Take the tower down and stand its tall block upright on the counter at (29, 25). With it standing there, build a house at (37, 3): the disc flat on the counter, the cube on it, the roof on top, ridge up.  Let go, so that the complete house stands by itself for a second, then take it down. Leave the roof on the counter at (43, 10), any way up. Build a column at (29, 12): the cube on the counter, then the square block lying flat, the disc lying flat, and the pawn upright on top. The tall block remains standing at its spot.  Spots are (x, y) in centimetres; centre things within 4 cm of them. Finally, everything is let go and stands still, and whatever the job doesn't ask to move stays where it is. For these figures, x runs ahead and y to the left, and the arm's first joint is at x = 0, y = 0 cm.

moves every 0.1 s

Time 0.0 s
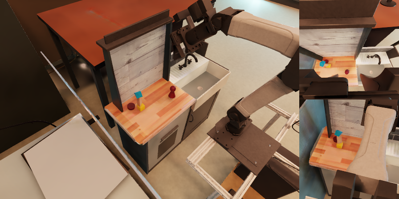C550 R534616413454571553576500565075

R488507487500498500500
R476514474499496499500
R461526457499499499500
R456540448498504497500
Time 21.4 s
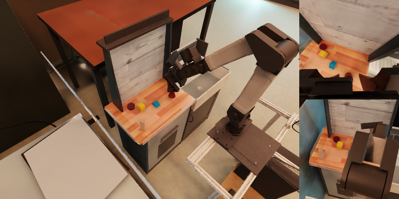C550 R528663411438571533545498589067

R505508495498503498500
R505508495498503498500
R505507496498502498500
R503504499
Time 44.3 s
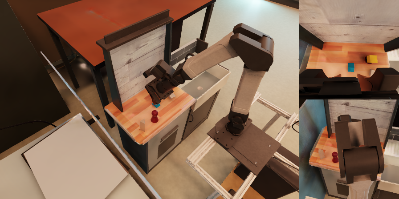C550 R511668393461583539571501570055

R505506505500506499500
R504505505500505499500
R504505505500504499500
R504505504500504499500
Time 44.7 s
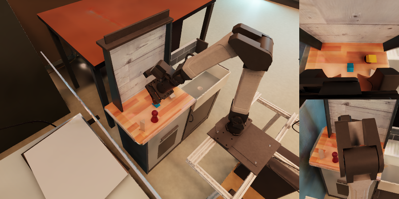C550 R511669393462583540573500569055

R503504503500503499500
R502503501
R501502501
hold
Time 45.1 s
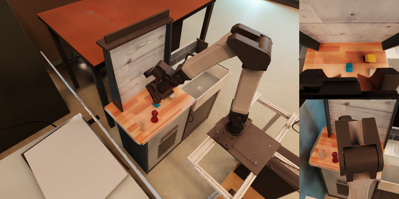C550 R512670394463583541574500567055

hold
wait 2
R501509501500500499500
R502519501500500498500
R501526503
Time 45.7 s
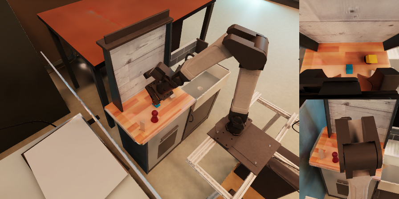C550 R511673394463583542575500566055

R500527505501500498500
R493518508503500502500
R490510509504499504500
R494504506502499502500
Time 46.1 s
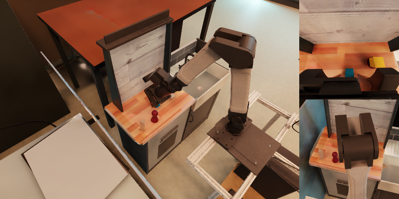C550 R509679397461581544575501566055

R498502503
hold
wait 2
R499498501
R499498501
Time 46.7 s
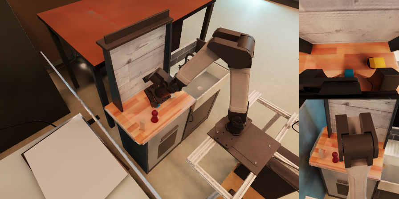C550 R509680397461581544576500566055

R499498501
R498498500
R498498501
R497498501
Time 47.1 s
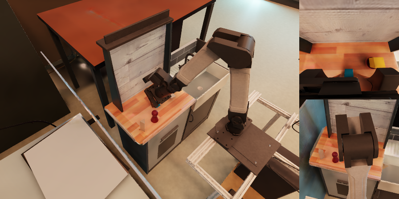C550 R509680397462581544575500566055

R497498501
R497498501
R497498501501500501460
R497498501501500501460
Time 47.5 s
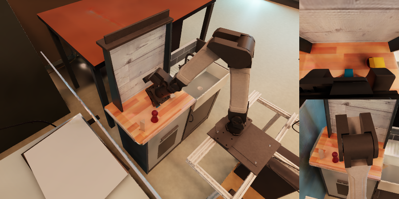C550 R509680397462581544575500566033

R497498501500500501460
R497498501500500501475
R497498501501500501475
R498499500500500501475
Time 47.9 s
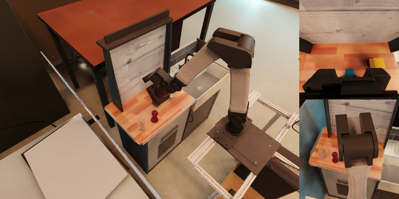C550 R509680397461581544575500566026

R487475506503500506490
R476451512506500512490
R484434521506501510490
R497424528505503508490
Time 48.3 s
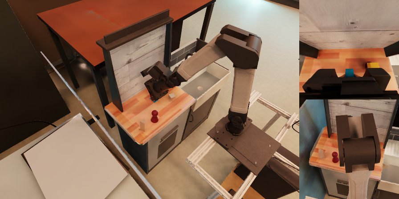C550 R506669401459578546576501565026

R517438542502504503490
R530455550500504499490
R532487541498499496490
R528508528496495495490
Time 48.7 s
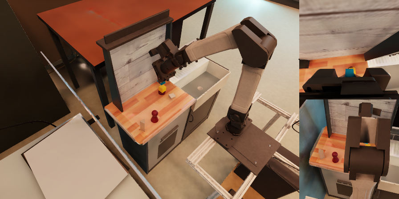C550 R517658417465579550581499559026

R516524508496491495490
R507535496495490496490
R499530494497492499490
R500526493498494500490
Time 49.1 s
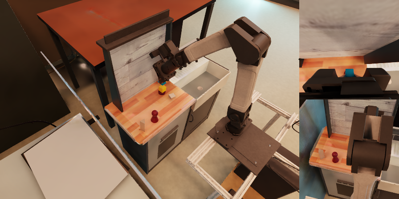C550 R517664421462579547577498564025

R505520492498497499490
R508516491497498498490
R509515490496499497490
R509514490496499497490
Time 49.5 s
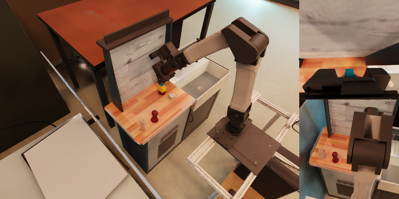C550 R516665421461579547576499565025

R509514490497499497490
R508513491497499498490
R507511492497499498490
R504506495
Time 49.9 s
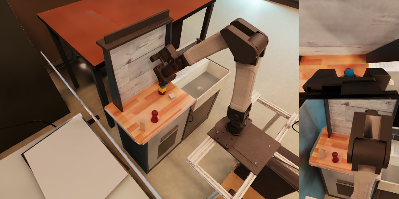C550 R518668419462581545575499566025

R502502498
R501501499
hold
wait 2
R501500500500500500525
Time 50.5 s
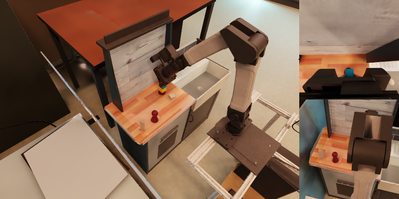C550 R518668419462581544575499566026

R501501500500500500525
R501500500500500500523
hold
R499488498501500501500
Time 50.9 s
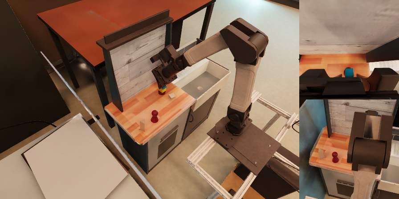C550 R518668419462581544575499566050

R499477496502499502500
R503468491506499506506
R504458489511499512506
R503465493510499510500
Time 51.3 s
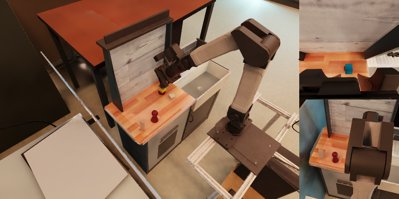C550 R522663416459578547575499566056

R499477497506499506500
R496488499503499503500
R496491499503500502500
R496490499503500502500
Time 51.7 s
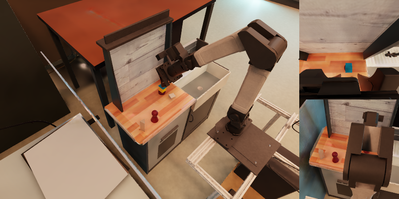C550 R522661415457576548575500566056

R495489500503500503500
R496490500503500503500
R497492501
R499497500
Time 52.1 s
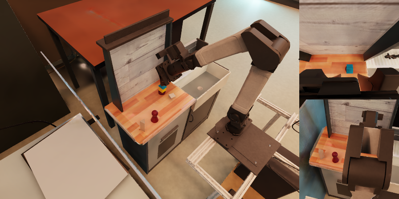C550 R521658415455574550574500567056

hold
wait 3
R501509503499501499500
R501519505498501498500
R499528507498501497500
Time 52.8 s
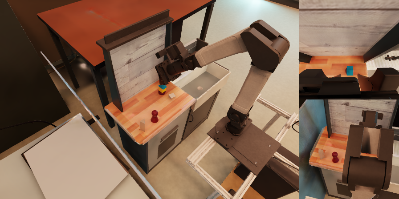C550 R519659416454572552574500567056

R499537508497501496500
R499532508498501497500
R497524509499501499500
R499517507
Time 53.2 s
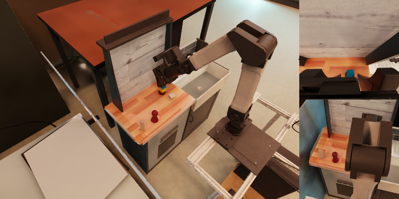C550 R517665419453571552574500567056

R503514504
R504512502498501498500
R504511503
R504511502498501498500
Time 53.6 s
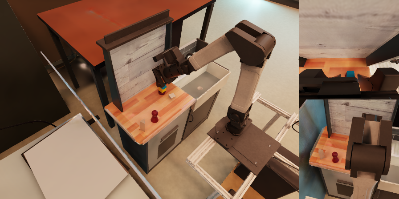C550 R516665419453571553574500567056

R506513501498501497500
R505510501498501498500
R503506501
R501503501
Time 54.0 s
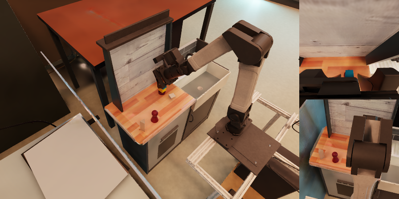C550 R517668420454572552575500566056

hold
hold
hold
hold
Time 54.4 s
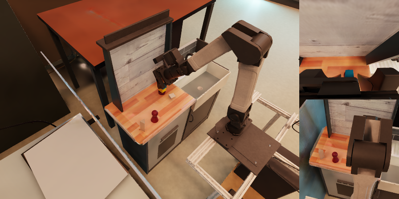C550 R517668420455573552575500566056

R500499500500500500460
R500500500500500500460
R500499500500500500460
R500500500500500500475
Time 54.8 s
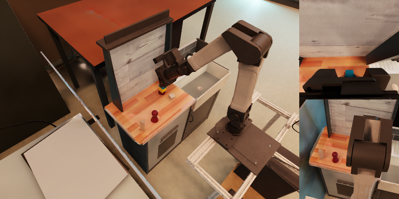C550 R517668420455573552575500566025

R500500500500500500475
R500500500500500500475
R492477507504500504490
R484454514507500508490
R479452503505498506490
R471450494504497505490
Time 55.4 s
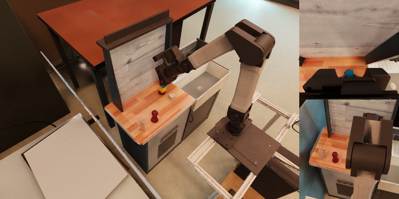C550 R517664419455574551575499566025

R460470480502496503490
R451490468500496501490
R456516468499499499490
R466539473498503497490
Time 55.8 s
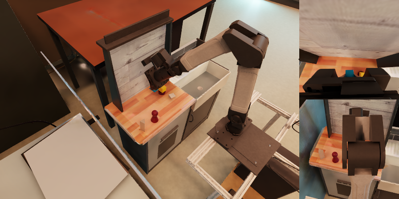C550 R504666409453575547570499572025

R481545487499507498490
R488539497500508501490
R489521504502507504490
R490513503503504505490
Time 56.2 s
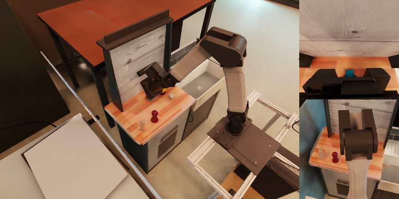C550 R500678408455574550574499568025

R494507500502502503490
R498504497
R500503495
R499502495
R499502495
R499502494
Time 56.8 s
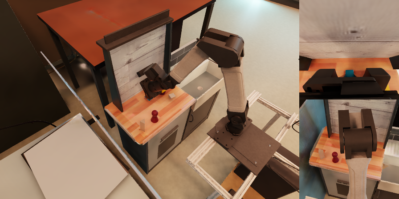C550 R499679409455573552574499567025

R499502495
R499501497
hold
hold
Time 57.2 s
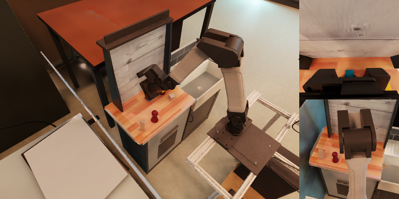C550 R499679408455573551575499567025

hold
R500500500500500500528
R500500500500500500528
R500500500500500500526
R499500500500500500505
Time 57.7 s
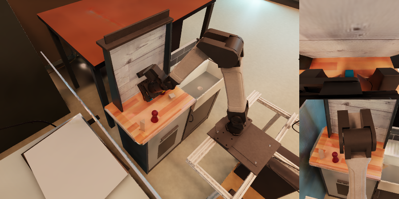C550 R499679408455573551575499566054

R499481497501500503500
R498462495503499507500
R512444496502501506500
R522428502502503506500
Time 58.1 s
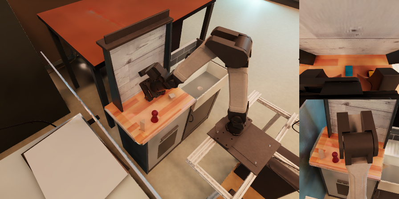C550 R502672405455574551574499567053

R538431513501504504500
R552443523499505501500
R557474526495503496500
R551497523493498493500
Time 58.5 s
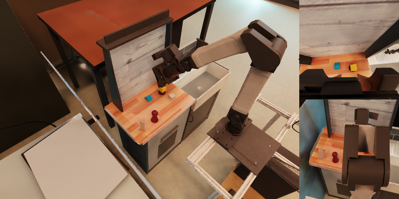C550 R517658411461575553581499559053

R523513514496492496500
R499518510500489500500
R491514503501489501500
R497510497498492499500
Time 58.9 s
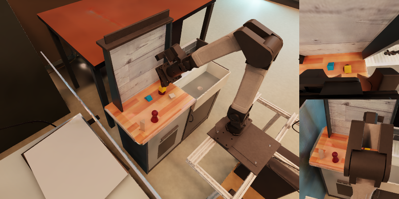C550 R522663416461577550578499563053

R500502497499495500500
R499498499500496501500
R500498500500497501500
R500498500500497501500
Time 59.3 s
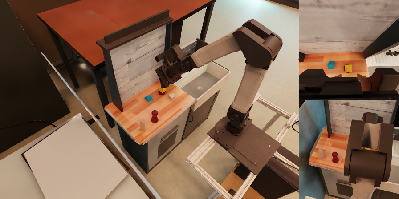C550 R522664415460578549576499565053

hold
R500498500
R501498501
R501497502
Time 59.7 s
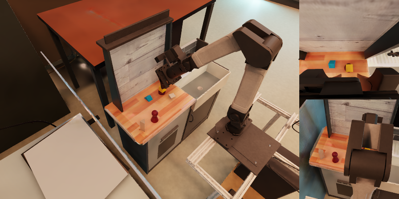C550 R522664415459578547575499567053

R500497502
R500496502
R499496501
R499497501
R499507502500500500500
R499518502499501499500
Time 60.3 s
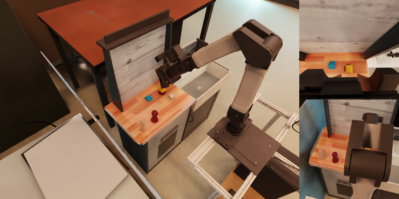C550 R521664416457576549575500566053

R498527504500500499500
R498538504499500498500
R497534506500500499500
R494525508502501501500
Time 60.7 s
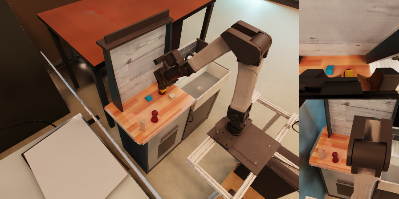C550 R518670420454572552575500566053

R496516505
R501514500
R504514497497500497500
R504514497497500497500
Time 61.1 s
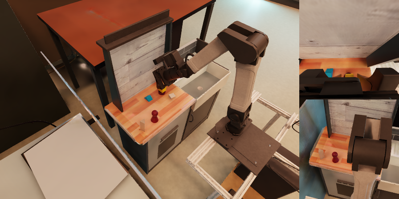C550 R516670421453570553575500566053

R504514497497500497500
R503511498498500497500
R502505499
hold
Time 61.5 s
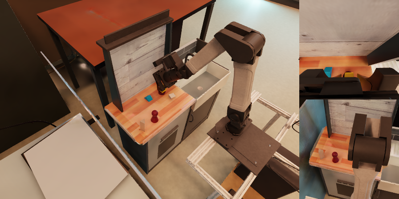C550 R517673420454572552575500566053

hold
hold
R500500500500500500460
R500500500500500500460
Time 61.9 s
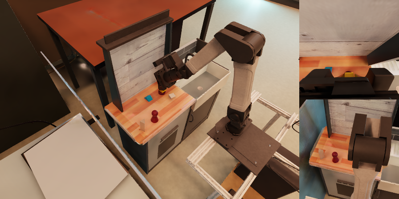C550 R517673420454572552575500566037

R500500500500500500463
R500500500500500500475
R500500500500500500475
R500500500500500500475
R492483502503499503490
R485466503505498506490
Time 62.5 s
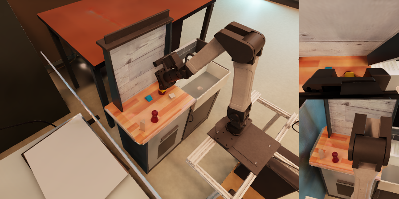C550 R517673420455573551575500566026

R490467488503498504490
R495468476502497502490
R497474455502496503490
R504484439501497502490
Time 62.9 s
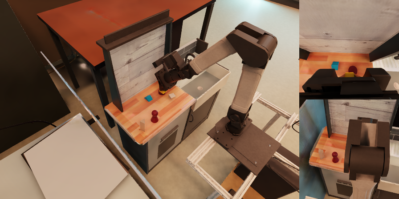C550 R517668410453573548571499571026

R509497431
R511504433500502501490
R513514453500507501490
R513522471500511500490
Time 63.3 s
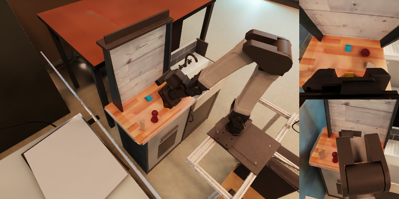C550 R521672389453576544567498575026

R504516492502512504490
R496512502503511507490
R495505505502508506490
R498501502501505503490
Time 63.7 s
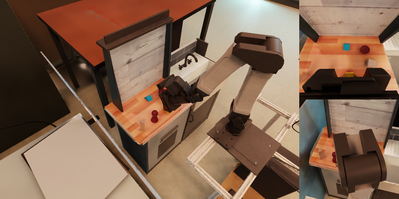C550 R522677388454574550573499568026

R500499500500503502490
R499498499501502502490
R499498499500502502490
R498498499500502502490
